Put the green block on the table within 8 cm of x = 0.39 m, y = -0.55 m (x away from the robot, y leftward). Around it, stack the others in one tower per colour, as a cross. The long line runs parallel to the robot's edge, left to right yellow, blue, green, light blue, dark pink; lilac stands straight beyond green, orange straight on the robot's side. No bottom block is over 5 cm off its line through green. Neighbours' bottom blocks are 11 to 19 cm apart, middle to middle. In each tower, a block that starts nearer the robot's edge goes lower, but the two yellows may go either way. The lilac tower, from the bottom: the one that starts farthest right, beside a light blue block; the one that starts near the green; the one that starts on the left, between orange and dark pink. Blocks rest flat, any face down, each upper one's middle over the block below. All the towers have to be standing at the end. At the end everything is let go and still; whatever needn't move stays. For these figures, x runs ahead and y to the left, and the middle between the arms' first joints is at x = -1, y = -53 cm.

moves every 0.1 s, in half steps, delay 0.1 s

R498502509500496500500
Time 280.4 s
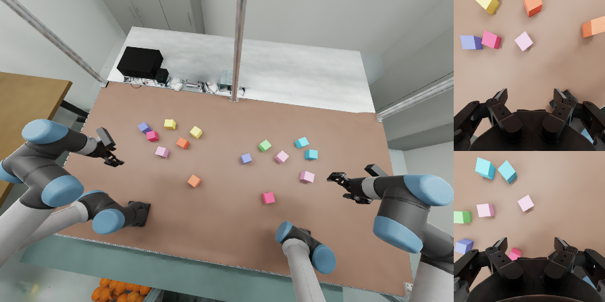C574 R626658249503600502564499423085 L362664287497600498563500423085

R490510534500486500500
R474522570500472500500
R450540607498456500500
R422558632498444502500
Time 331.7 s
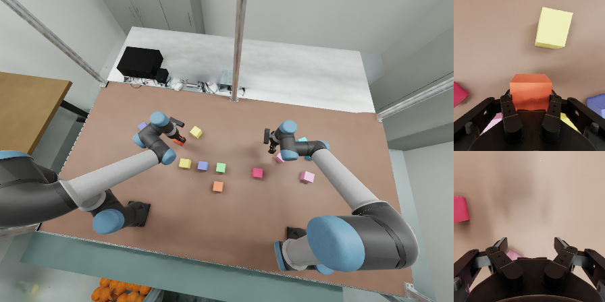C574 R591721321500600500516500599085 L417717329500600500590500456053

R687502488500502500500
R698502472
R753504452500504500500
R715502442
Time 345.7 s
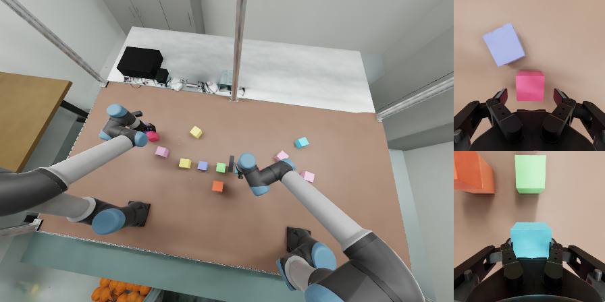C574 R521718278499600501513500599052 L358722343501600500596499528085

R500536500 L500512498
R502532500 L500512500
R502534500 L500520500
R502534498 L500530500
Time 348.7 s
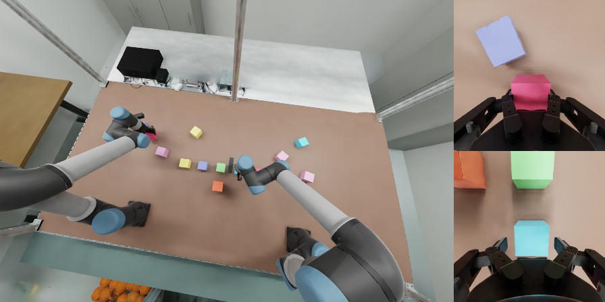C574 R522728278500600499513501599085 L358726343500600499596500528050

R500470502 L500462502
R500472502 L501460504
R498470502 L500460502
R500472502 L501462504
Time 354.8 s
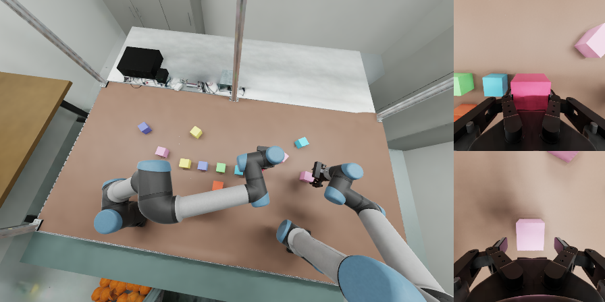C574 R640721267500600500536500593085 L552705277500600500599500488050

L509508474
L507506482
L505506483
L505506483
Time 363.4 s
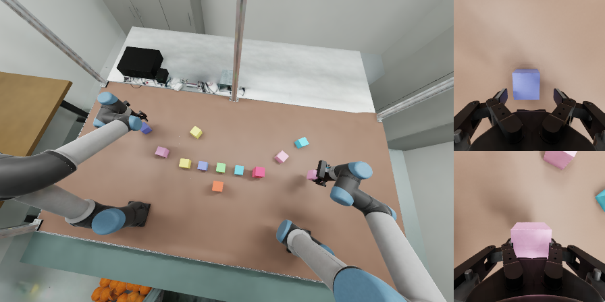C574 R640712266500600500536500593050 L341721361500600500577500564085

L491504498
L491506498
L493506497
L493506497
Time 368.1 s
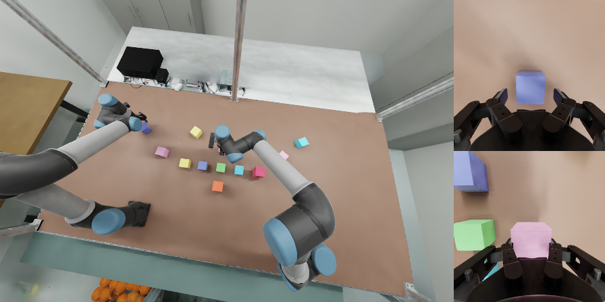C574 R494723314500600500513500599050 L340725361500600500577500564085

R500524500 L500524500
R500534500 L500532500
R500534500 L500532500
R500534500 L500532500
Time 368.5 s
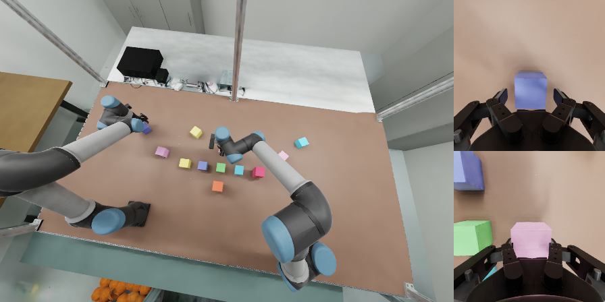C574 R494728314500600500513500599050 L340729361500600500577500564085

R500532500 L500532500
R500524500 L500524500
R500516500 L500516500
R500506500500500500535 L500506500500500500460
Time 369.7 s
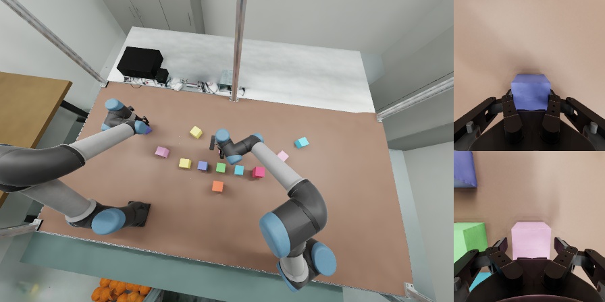C574 R494733314500600500513500599085 L340734361500600500577500564049

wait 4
R500488500 L500488500
R500476500 L500476500
R500466500 L500466500
R498464502 L500466502
R498460502 L501464504
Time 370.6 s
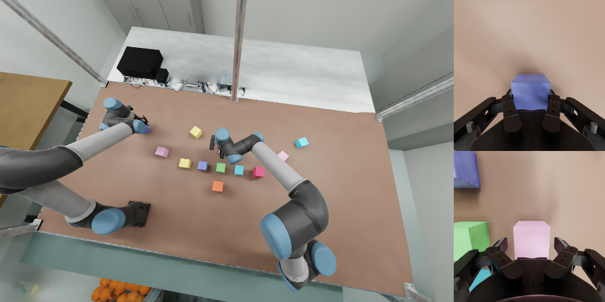C574 R494730314500600499513501599085 L340731360500600499577501564049

R498458502 L501462504
R498456502 L501458504
R498456502 L501458504
R498458502 L501462506
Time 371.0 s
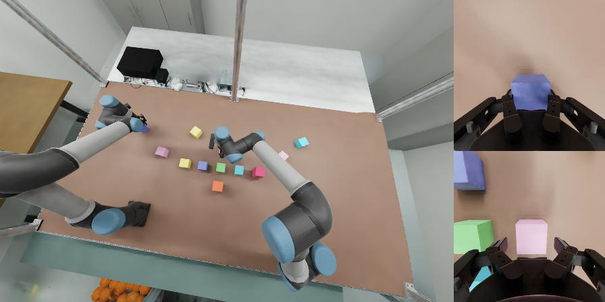C574 R494724314500600499513501599085 L340725360500600499577501564049

R498470502 L501474506
R498480502 L501486504
R498488502 L501492504
R498488502 L501492504
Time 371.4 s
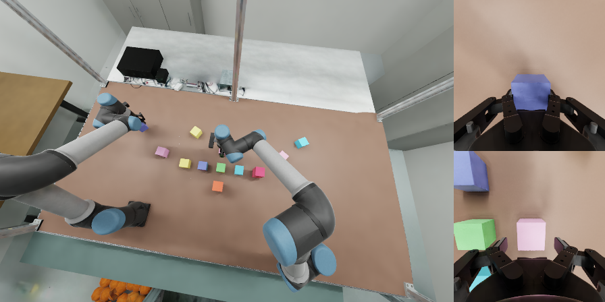C574 R494722314500600499513501599085 L340723360500600499577501564049

R498488502 L501492504
R498488502 L501492504
R500492500 L500494502
R500496500 L500496502
hold
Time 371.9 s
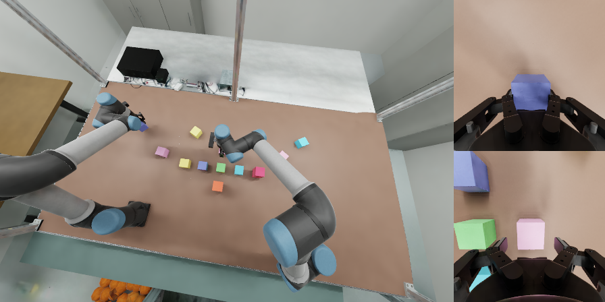C574 R494721314500600500513500599085 L340722361500600500577500564049

hold
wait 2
R518500511500504500500
R573500542500516500500
R651500580500532500500
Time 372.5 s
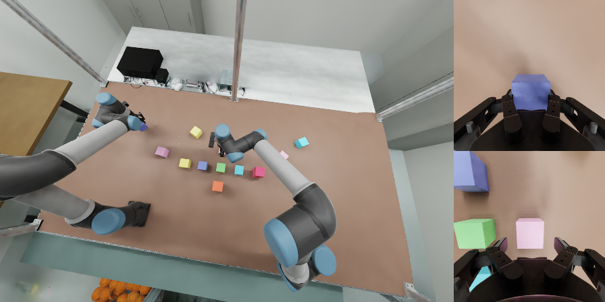C574 R497720317500600500516500599085 L340722361500600500577500564049

R733500608500548500500
R797500612500560500500
R706500570500542500500
R729500554500546500500
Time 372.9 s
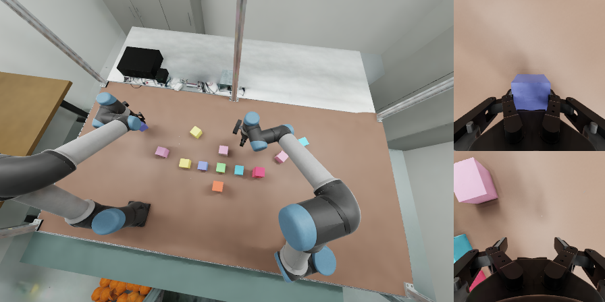C574 R542720335500600500546500589085 L340722361500600500577500564049

R777502539500556500500
R746502532500550500500
R740502509500550500500
R760502485500554500500
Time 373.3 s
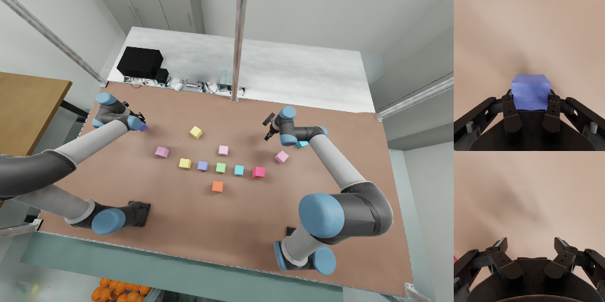C574 R581720340500600500569500573085 L340722361500600500577500564049

R727502483500546500500
R695502468500540500500
R683504458500540500500
R712504445500546500500
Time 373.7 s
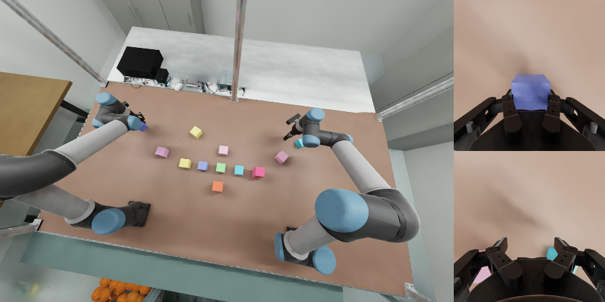C574 R625721335500600500588500548085 L340722361500600500577500564049

R629502460500530500500
R557502479500512500500
R515500493
hold
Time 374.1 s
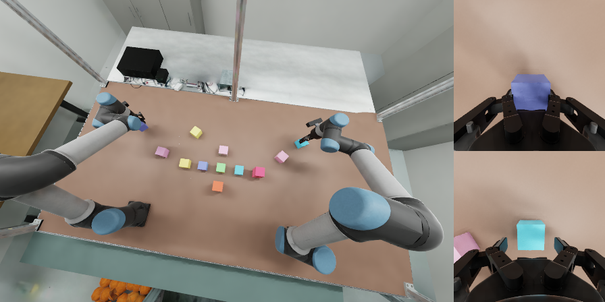C574 R641721330500600500593500536085 L340722361500600500577500564049

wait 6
L514498497500502500490
L554494494500508500490
L612486488500518500490
L674482474500526500490
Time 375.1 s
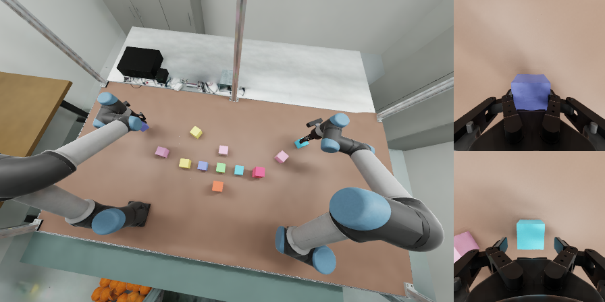C574 R641721330500600500593500536085 L347720360500600500579500561049

L719476454500534500490
L753474427500540500490
L768472398500546500490
L771472367500548500490
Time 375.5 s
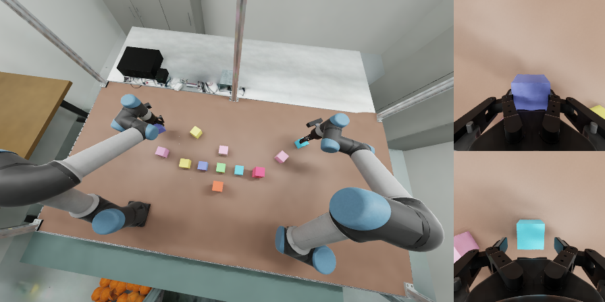C574 R641721330500600500593500536085 L389715349500600500591499541049

L760472341500550500490
L740472320498550500490
L711474307498548502490
L678478307500544502490
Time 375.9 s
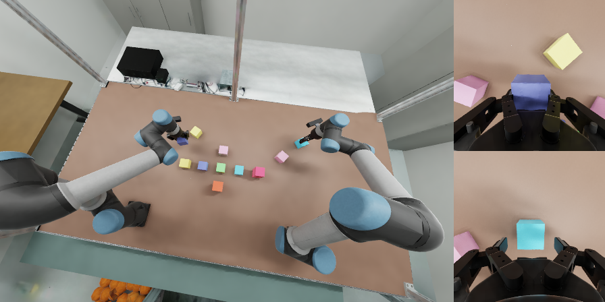C574 R641721330500600500593500536085 L433710320501600500599500512049

L643482317500540500490
L607486340500534500490
L574490373500526500490
L544496417500516502490
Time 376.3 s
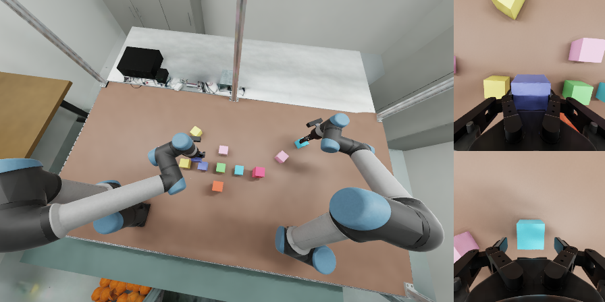C574 R641721330500600500593500536085 L455706291501600500600499490049

L519502460500508500490
L507504484
L502504491
L502502491
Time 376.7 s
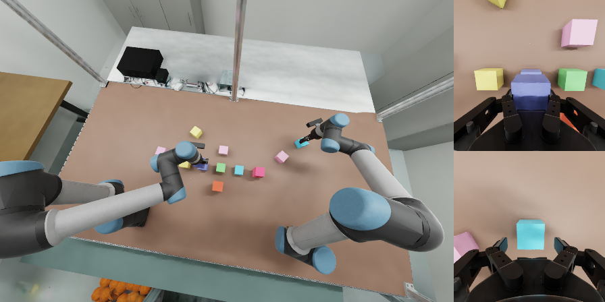C574 R641721330500600500593500536085 L457706287501600500599499488049

L502502491
L505502493
L503502495
L501502496
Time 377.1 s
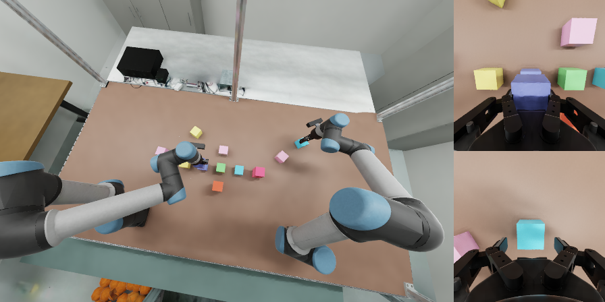C574 R641721330500600500593500536085 L457706286501600500599499487049

L502502498
hold
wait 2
R500512500 L500512500
R500524500 L500524500
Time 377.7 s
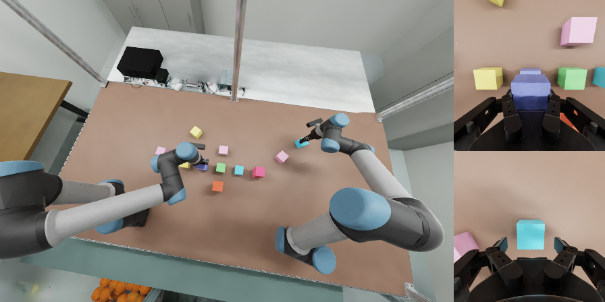C574 R641721330500600500593500536085 L457706286501600500599499487049

R500534500 L500534498
R500536498 L500534498
R500538498 L500534500
R500540498 L498534500
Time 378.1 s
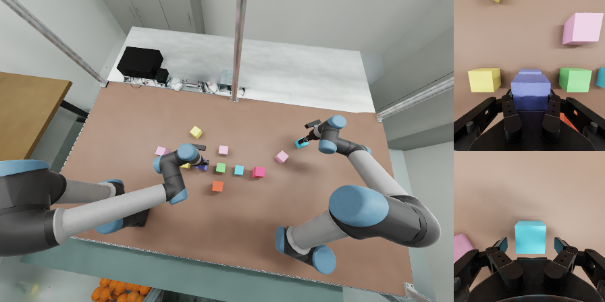C574 R641726330500600501593500536085 L457712286501600500599499487049

R500540498 L498536500
R500540498 L498536500
R500532498 L498528500
R500524498 L498518500
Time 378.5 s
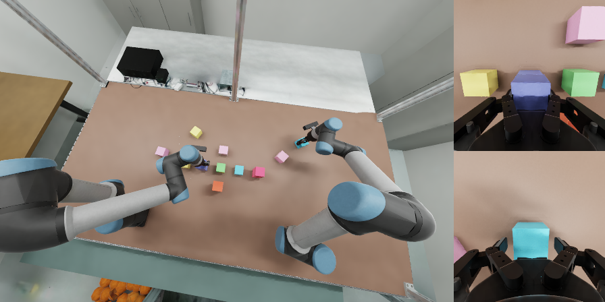C574 R641732330500600501593500536085 L458718286501600500599499487049

R500514498498500500460 L498510500498500502536
R500510498498500500460 L498506500498500502536
R500508498498500500460 L498504500500500502536
R500508498498500500460 L498502500500500500528
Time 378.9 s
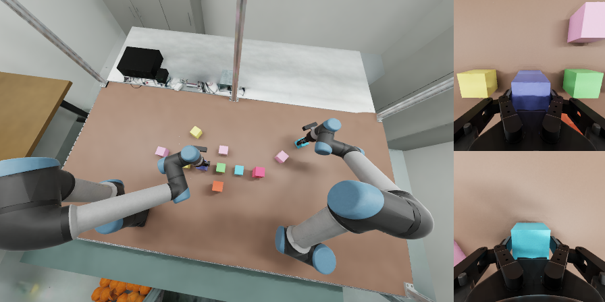C574 R641733330500600501593500536053 L457719286500600500599500487069

R500508498498500500460 L498500500500500500516
R500506498498500500460
R498504498500500500460 L496500503
R498504498500500500460
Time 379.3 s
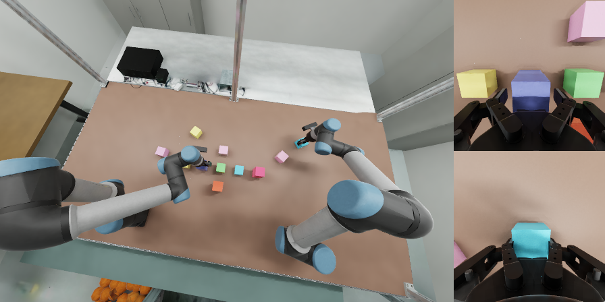C574 R641733330500600500593500536050 L457719286500600500599500487085

R500504500
R500504498
R498504498
R498504498
R498504498
R498492498 L498488502
R498480498 L500476502
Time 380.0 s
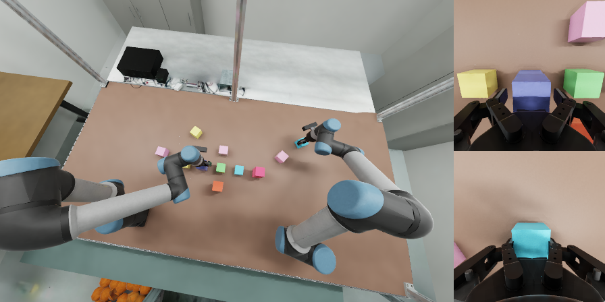C574 R641733330500600501593500536050 L457719286500600500599500487085

R498470498 L500466502
R500466500 L500466502
R500464502 L500466500
R500464502 L502468502
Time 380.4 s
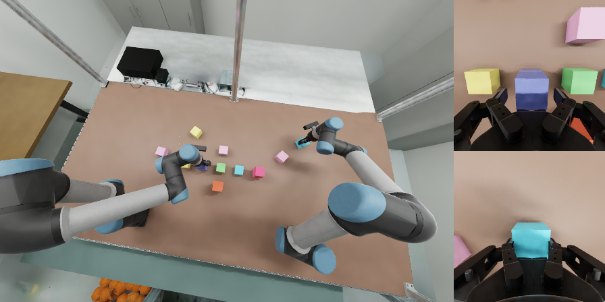C574 R641728329500600500593500536050 L457713286500600500599500487085

R498464502 L502466502
R498462502 L502466502
R501460504 L502464502
R501458504 L502464502
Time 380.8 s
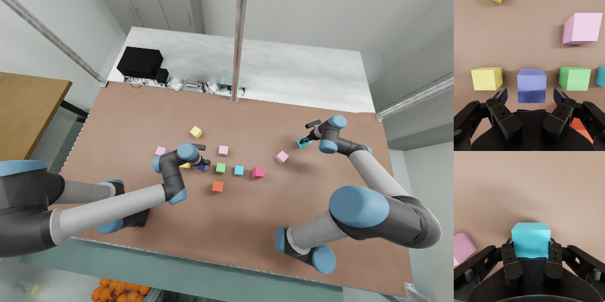C574 R641723329500600500593500536050 L457707286500600500599500487085

R501460504 L502464502
R498462502 L502468502
R498474502 L502480502
R500484502 L502490502
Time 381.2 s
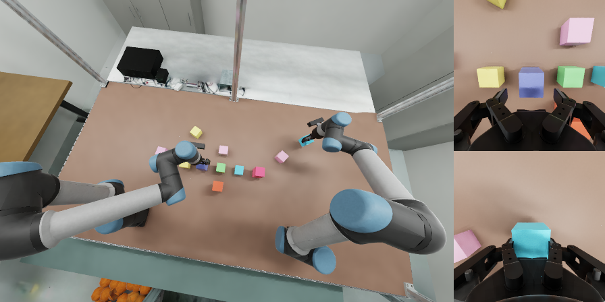C574 R641717329500600500593500536050 L457702286500600500599500487085

R500492502 L500496502
R500492502
R498492502
R498494502
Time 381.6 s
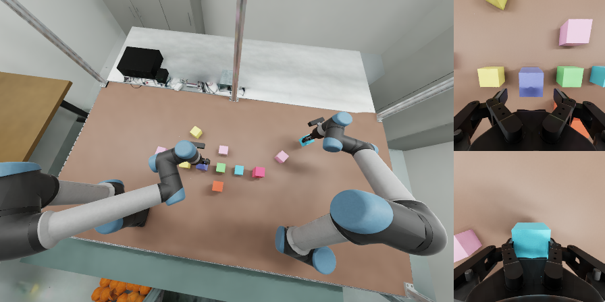C574 R641717330500600500593500536050 L457702286500600500599500487085

R500496502
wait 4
L501502506
L502504524500504500500
L503510550500510500500
